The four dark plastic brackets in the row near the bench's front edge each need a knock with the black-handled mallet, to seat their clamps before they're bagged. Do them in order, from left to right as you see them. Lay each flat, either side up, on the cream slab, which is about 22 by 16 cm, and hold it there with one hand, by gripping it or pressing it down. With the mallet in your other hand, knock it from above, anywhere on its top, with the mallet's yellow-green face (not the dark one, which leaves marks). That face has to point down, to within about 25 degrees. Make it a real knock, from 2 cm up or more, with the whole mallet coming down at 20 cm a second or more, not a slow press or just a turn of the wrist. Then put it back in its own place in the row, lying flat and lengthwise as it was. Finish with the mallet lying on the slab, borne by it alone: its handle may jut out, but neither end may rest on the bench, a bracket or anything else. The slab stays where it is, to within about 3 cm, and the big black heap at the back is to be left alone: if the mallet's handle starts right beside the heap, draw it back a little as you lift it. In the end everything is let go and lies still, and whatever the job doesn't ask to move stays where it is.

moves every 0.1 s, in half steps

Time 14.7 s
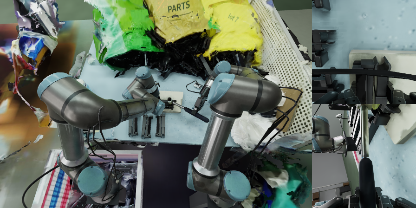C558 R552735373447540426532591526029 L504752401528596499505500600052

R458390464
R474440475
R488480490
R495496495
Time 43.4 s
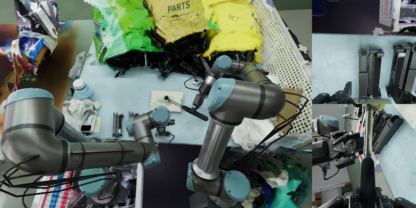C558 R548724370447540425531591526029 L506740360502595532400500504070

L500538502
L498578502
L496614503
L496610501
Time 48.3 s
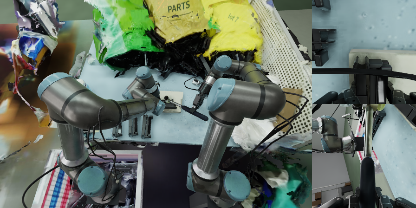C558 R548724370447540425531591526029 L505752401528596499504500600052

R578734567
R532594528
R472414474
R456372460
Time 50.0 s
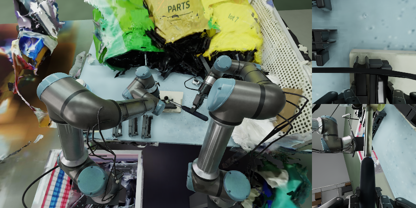C558 R548724369447540425531591526029 L505751401528596499503500600052

L502448445500438500490
R498502512511494494490 L503464409500400500490
R494504525523490489490 L505478382500370500490
R484506559557474472490 L505488366502352498490
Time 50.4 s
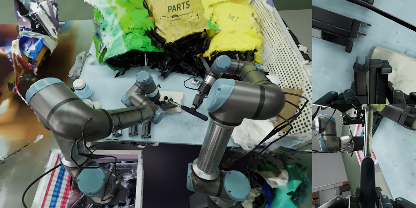C558 R548724370449544426533590530029 L505746392526596508469500595052

R477506590587462457490 L504492360502342498490
R469506618612452449490 L503494354502336498490
R465502636629448445490 L502496348502330498490
R460508645640446449490 L500496348504330497490
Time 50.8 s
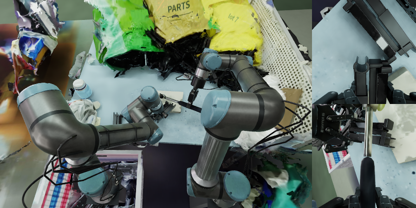C558 R545726380470574440538567563029 L506746380519596519429500571052

R459512649645448453490 L498498349504332497490
R458544643640452464490 L498506377504362499490
R459576635633456471490 L496512404504392499490
R470612599600468479490 L496546432506420499490
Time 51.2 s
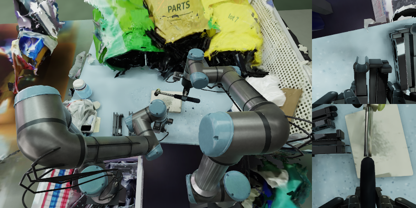C558 R540732399495600494527507596029 L506746365506596526402500522052

R479644566569478488490 L496576456504450499490
R487634538541486492490 L497578476504472499490
R494616517522492497490 L498572488502486500490
R497578507510496499490 L497550494502494500490
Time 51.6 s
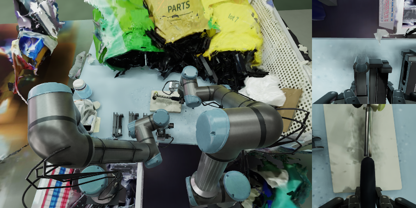C558 R538747406499599516520484597029 L506755361501596528400500506052

R498548502 L498530498
R500526502 L498516498500498500518
R500514500 L498508498500500500518
R500508500 L498504498500500500518
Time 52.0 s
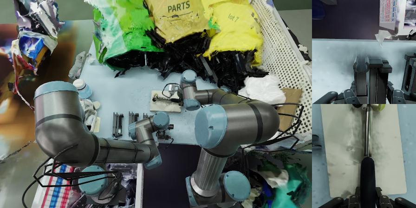C558 R538751406499598518519483597029 L506757361501596529400500505052

R500504500 L498502500500500500518
L500502500500500500517
hold
hold
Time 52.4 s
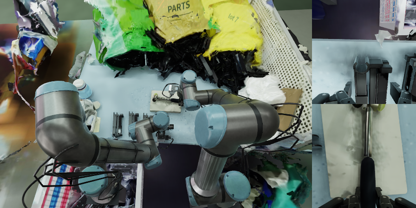C558 R538751406499598518519483597029 L506758361501596528400500505070

hold
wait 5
R500500502500500500517
R500500502500500500517
R500500502500500500517
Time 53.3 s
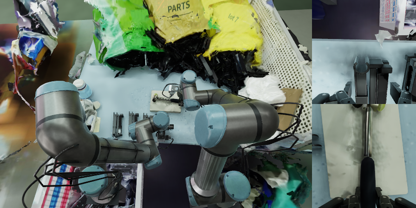C558 R538752406499598518519483597030 L506758361501596528400500505070

R500498502500500500517
R500498500500500500515
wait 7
L500478500
L500458498
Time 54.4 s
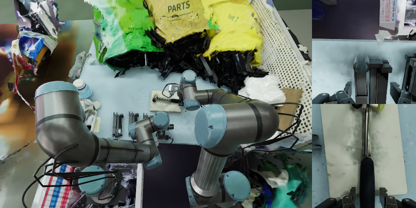C558 R538751406499598518519483597046 L506757361501596529400500505070

R500480498 L500412498
R501458496 L500372500
R501414492 L500376500
R501372492 L500390500
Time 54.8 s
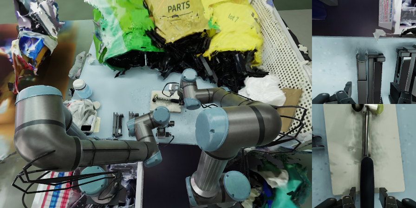C558 R538747405499598517519483597046 L506745361501596528400500505070

R501376492 L500426500
R501392492 L500454500
R499426494 L500476500
R499456496 L500488500
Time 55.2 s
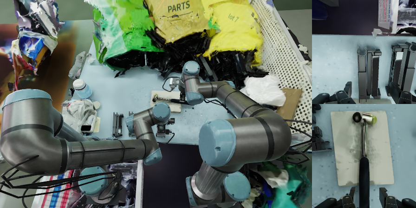C558 R538734404499598517519483597046 L506738361501596528400500505070

R500476500 L500494500
R500488500
R500494502
hold
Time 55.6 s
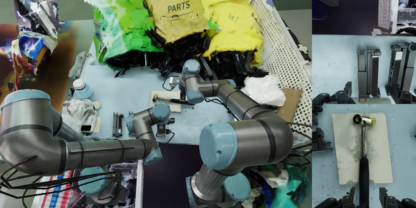C558 R538732404499598517519483597046 L506738361501596528400500505070

hold
hold
hold
hold
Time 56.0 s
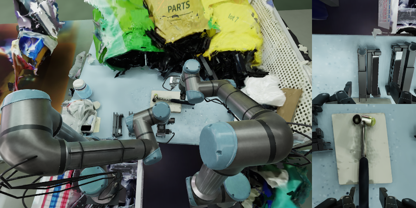C558 R538732404499598517519483597046 L506738361501596528400500505070

hold
hold
hold
hold
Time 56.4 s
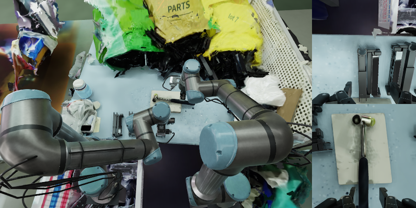C558 R538731404499598518519483597046 L506738361501596528400500505070

hold
hold
hold
hold
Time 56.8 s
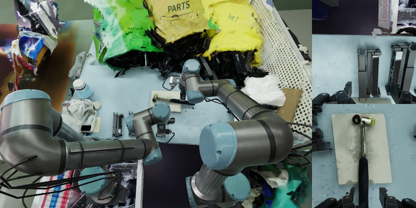C558 R538731404499598518519483597046 L506738361501596528400500505070

done
